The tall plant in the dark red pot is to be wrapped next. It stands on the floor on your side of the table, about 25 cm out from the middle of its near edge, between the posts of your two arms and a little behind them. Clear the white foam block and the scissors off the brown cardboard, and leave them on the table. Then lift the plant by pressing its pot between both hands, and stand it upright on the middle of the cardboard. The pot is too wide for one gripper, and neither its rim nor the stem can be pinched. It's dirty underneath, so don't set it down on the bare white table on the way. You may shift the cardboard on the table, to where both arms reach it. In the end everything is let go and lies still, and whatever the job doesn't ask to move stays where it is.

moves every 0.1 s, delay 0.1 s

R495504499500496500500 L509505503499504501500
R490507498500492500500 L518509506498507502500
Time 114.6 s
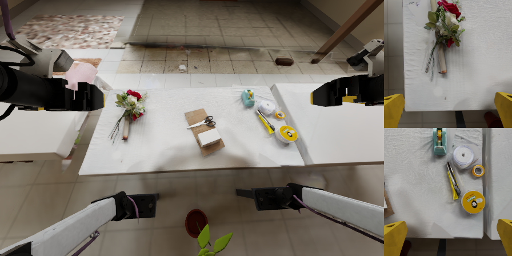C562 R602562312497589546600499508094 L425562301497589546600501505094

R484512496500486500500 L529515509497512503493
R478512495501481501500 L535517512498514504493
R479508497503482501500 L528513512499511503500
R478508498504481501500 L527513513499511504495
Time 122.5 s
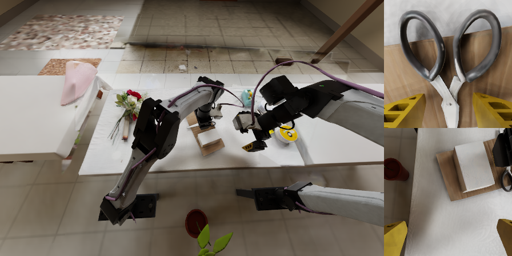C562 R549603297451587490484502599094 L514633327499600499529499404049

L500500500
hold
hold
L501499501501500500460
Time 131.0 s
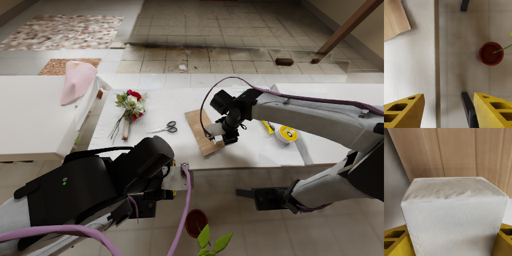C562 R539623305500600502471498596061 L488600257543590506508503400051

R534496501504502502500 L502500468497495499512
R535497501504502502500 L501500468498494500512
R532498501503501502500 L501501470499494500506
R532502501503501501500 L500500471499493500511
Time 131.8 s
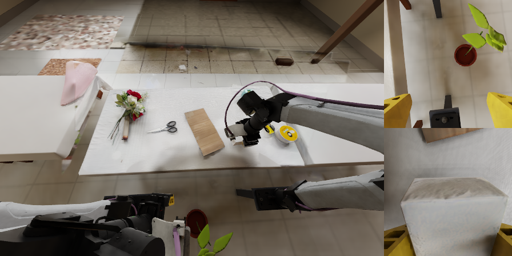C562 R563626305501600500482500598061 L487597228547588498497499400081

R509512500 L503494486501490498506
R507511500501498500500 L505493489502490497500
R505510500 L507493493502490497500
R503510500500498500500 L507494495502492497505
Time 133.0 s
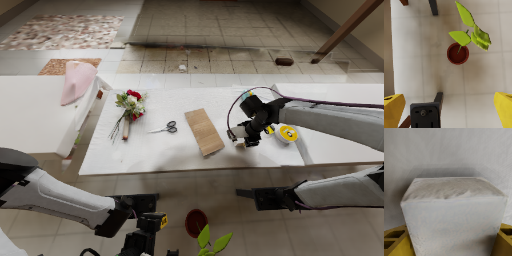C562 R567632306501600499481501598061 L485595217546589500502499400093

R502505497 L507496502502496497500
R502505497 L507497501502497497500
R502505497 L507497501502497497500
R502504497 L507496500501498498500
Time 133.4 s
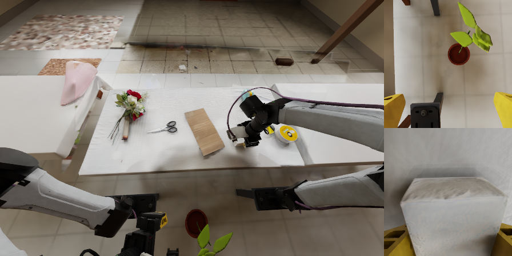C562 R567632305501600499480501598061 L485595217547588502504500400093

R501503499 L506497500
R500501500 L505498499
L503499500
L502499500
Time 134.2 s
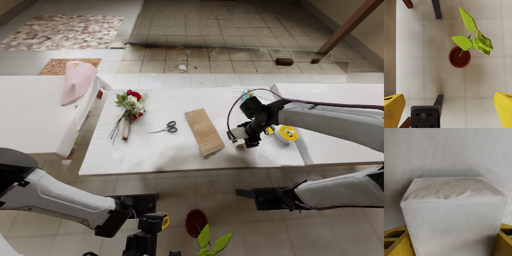C562 R567633305501600499479501598061 L486594217548587503506500400093

R500500499499501500534 L511511482496508494500
R500500499499501500519 L513524474496513493500
L512534470497517494500
L509526474497515495500
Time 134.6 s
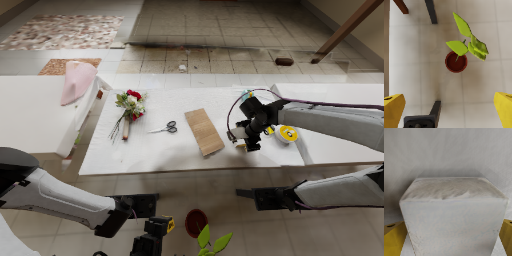C562 R567633305501600499479501598094 L490598214552585499501498400093

R501489496501501501500 L509525472496517494500
R502479492 L510527469496519493500
R502477492 L506526474497517495500
R498467488504501504500 L506527474497516496500
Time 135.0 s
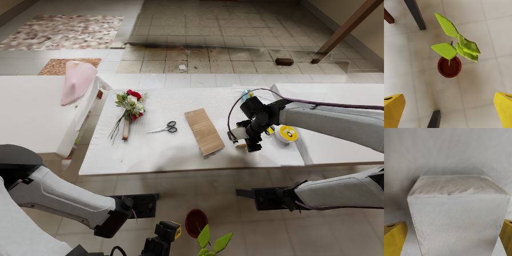C562 R568631304501600499480502598094 L492608208555583491487497401093

R494461485505501507500 L507527473497516495500
R493461485505501507500 L505529475498515496500
R487464478503502509500 L503532477498514497500
R481469471500502510500 L504532477497512497500
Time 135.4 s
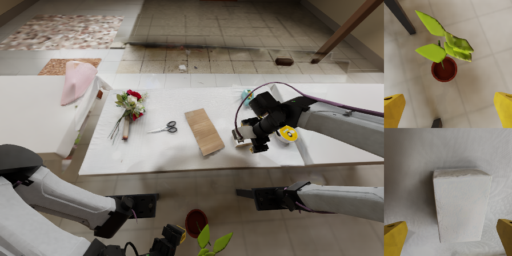C562 R567621301496600505481495598094 L494617203556581484476498403093

R479473470499502511500 L504528479497511496500
R478477467498502512500 L502531480497509498500
R476482463496503513500 L502532482497507498500
R478487464495503511500 L501531484497505499500
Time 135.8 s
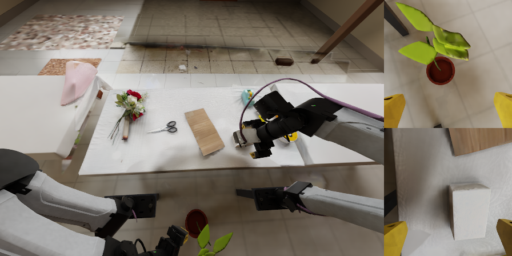C562 R561613293485599505482492598094 L495627199556581481470498405093

R476487463495504512500 L498534487497502501500
R475486463495504513500 L497535488497499501500
R477487467495504512500 L497532491496498501500
R478487466496504512500 L494534496497494503500
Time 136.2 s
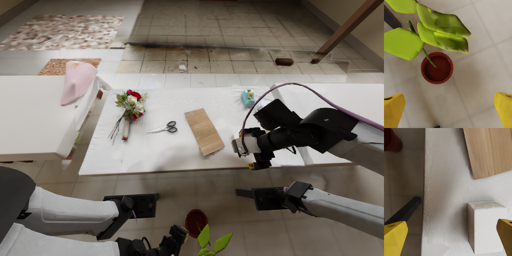C562 R554610282475597501483495598094 L494639197552583482468499405093

R477488464496505512500 L495534499497490504500
R480490467497505511500 L494531499497490504500
R479489467498506511500 L491535502497488506500
R479490467499507511500 L491536504497486506500
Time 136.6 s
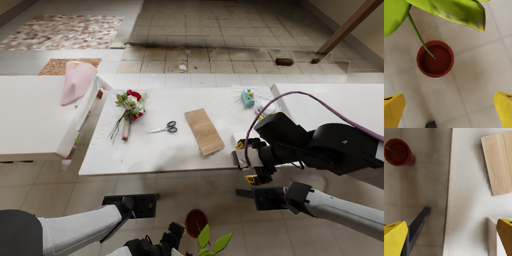C562 R549607270468595497485498599094 L493650197548587486476498403093

R481492471499506510500 L491532504498487506500
R483494471500508510500 L492533504498487505500
R483496470501510510500 L495533501497486503500
R485496474502509509500 L496530500497488502500
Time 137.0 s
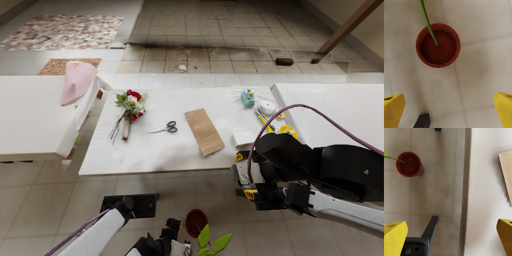C562 R545607258462592496486499599094 L490662200542591493490497401093

R486496474503511509500 L497530500497489501500
R486497474503512509500 L500530500496489499500
R487498475503511509500 L500529500497491498500
R488499475502512509500 L499530502499493497500
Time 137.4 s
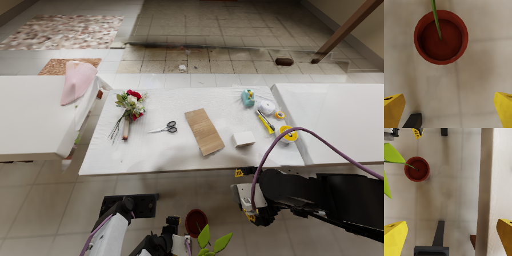C562 R544608245459591497487498599094 L489673200540592497501496400093

R487499474501514510500 L500530502499494496500
R486498473501512510500 L501529503499495495500
R487499471500513511500 L500530505500496494500
R486499470499514512500 L501529505500497493500
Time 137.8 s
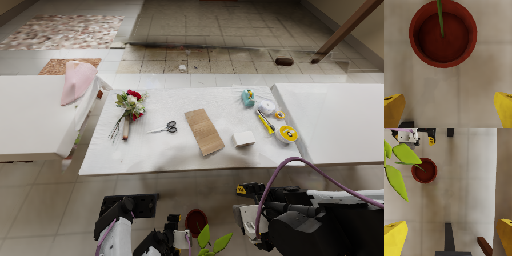C562 R544610235458591498489496599094 L490683200542591499506496400093

R487501469498513512500 L500528506501498493500
R489504469497513512500 L502528506501499492500
R490505468496513513500 L502529506502501490500
R491506467495512513500 L502528506502502490500
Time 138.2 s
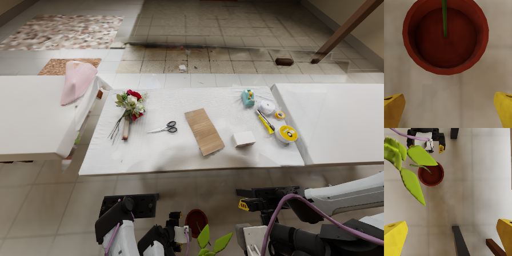C562 R545614222455589501493495600094 L492695201549587500509495400093

R493508467495512513500 L499529508504503491500
R495510467494512513500 L499528509505504491500
R496510468494511513500 L498527509505505492500
R497512468492512514500 L495523511506506494500
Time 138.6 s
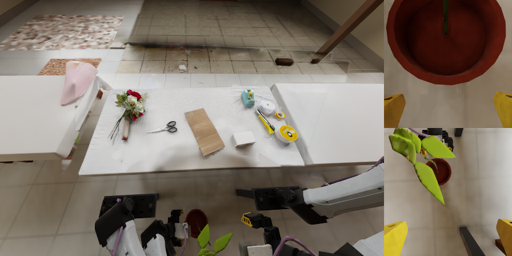C562 R548622212453588503496494600094 L493706202557582500507495400093

R497514467491512515500 L495518511506505496500
R498514469491511515500 L496514509506505496500
R496517469490510516500 L495508507505504498500
R494519469488509518500 L492504509505504500500
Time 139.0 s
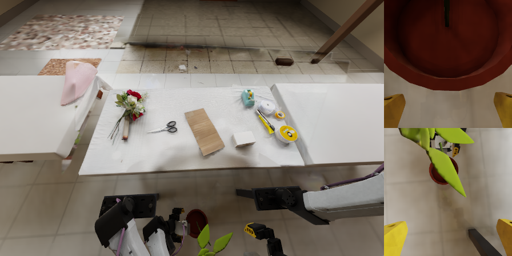C562 R552630204449586505501495600094 L494713202562579500504497400093

R493519470488508518500 L491501510505503501500
R491521472488507519500 L490501510505503501500
R488522472486507521500 L489502511505502502500
R487519475487506520500 L489502511505502502500
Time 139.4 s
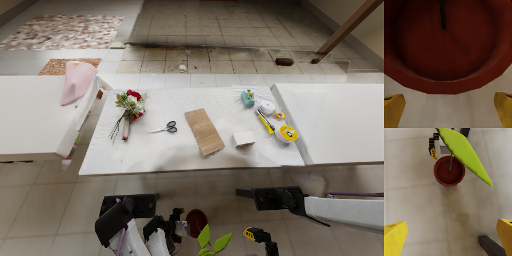C562 R554642198442581505505497600094 L495713202563578499502497400093

R486521479487505521500 L490502510504501502500
R483521480486504522500 L492501508503501502500
R484519483488503521500 L495500505
R484520485488502520500 L498500502
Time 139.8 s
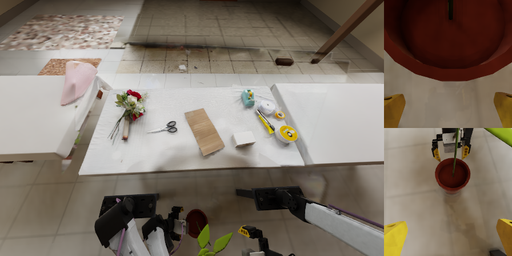C562 R553655197434575505507499600094 L492713204562579501501500400093

R483519482488501520500
R485519485489501519500
R485520486490500518500
R482520483490500517500
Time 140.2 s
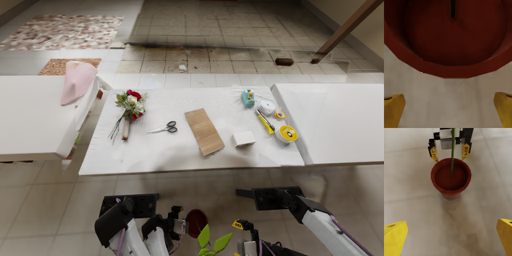C562 R551667199427568505507500600094 L492713205561579501501501400093

R482519483490499516500
R481520486492499513500
R479521488492498512500
R479520492494499511500
